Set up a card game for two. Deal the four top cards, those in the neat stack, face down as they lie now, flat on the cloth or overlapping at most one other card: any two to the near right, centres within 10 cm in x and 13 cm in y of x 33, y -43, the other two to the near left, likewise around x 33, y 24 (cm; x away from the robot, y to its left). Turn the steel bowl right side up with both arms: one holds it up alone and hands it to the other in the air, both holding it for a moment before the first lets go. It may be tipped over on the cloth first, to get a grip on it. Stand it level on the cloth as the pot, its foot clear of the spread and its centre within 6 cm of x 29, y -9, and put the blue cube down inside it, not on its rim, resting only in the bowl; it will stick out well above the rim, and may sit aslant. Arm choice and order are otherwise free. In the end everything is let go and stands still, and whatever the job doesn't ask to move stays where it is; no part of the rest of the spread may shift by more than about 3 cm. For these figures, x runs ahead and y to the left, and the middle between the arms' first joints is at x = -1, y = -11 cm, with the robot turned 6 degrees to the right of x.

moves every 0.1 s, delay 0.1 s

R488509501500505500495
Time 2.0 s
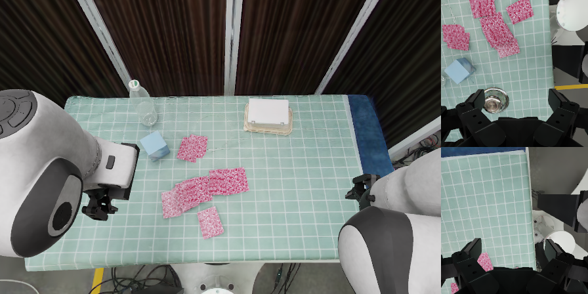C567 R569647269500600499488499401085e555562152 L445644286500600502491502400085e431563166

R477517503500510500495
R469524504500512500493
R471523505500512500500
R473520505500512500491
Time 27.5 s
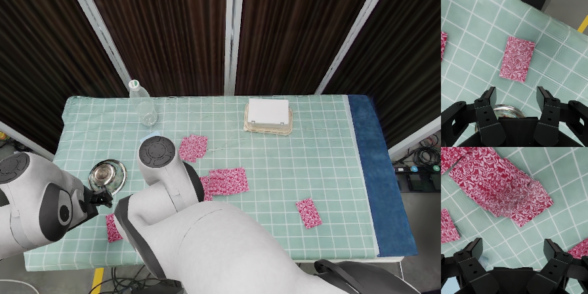C567 R456703303485599507450498413082e522573225 L410700284509599494417504445053e426555212

R469500503501496500500 L481494529495486496490
R468502502500496500500 L481496531495486497495
R471502504501496500500 L482499527495486496491
R472501505501497500500 L482499527495487496495
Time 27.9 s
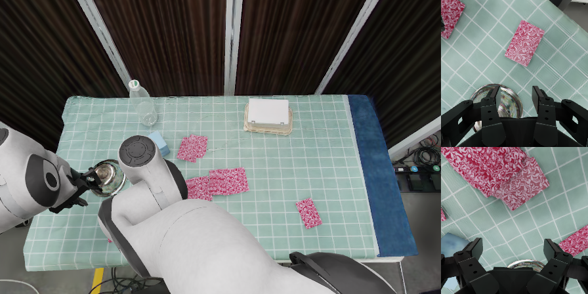C567 R443703304483598507456498410082e518577227 L403698296516598490431504428043e427557222

R471502504501497500500 L481497529496487496489
R470503505501496500500 L481498528496486496494
R471504508501497500500 L482498527495486496489
R472504510501498500500 L481498528495486496495
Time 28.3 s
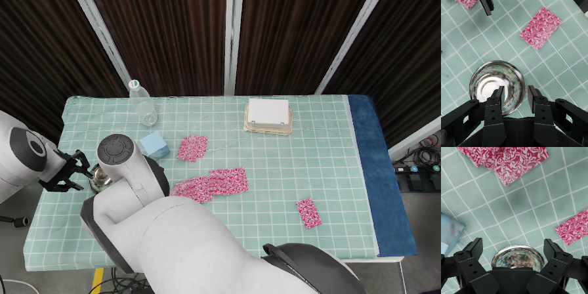C567 R431704305482598507460499408082e513583229 L395697307524597489447503415031e428561235

R484502507 L489499518497492498500
R486502506500499500500 L490502515498495498496
R486502506500498500500 L491502514497493498495
R482502507 L487502518497493498500
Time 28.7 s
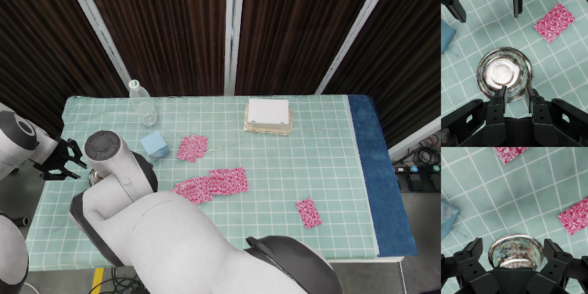C567 R423705308481598507462499407082e509588231 L391697315528595489458502409023e427565243

R490503504 L493502511498496499500e494507511
R493501504 L496503507
R492500503501499500500 L494504506499498500500
R490501504 L492504508
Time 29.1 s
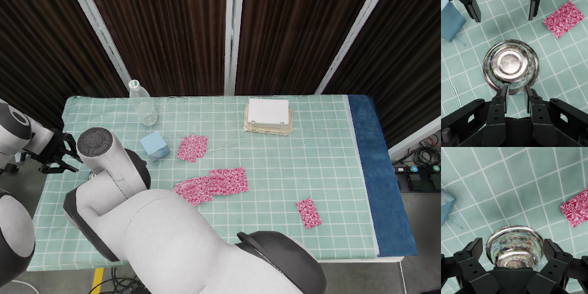C567 R419706310481598507463499407082e507592233 L388698319530595489462501408023e426568248

R493502503 L496505508499498500500
R495501503 L496504507
R494500503501499499500 L495503505499498499500
R494500503 L495504506
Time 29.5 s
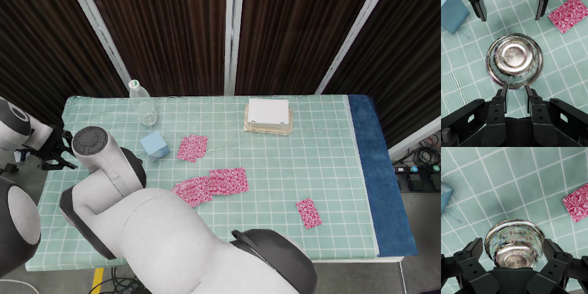C567 R416707311481598507464499407082e506594234 L386699321531594489464500407023e425570250

R494501502 L496504506
R497500502 L498502504
hold
hold
